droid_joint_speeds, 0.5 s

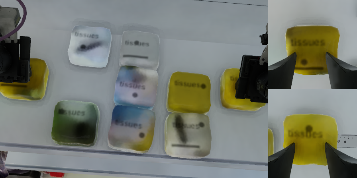R joints 5 73 35 -11 5 5, 306 -298 74, 66 -4 -75, -5 -100 1, 55. L joints -8 82 47 -20 -2 -4, 324 272 77, 57 -3 -82, -5 -100 0, 55. Camera 18 9 705, 39 -3 -92, 2 -100 4

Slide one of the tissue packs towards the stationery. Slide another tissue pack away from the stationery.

[0.11, -0.50, -0.17, -0.58, 0.03, 0.11, 0.36, -0.01, -0.05, 0.13, -0.18, -0.02, 0.00, 0.36]
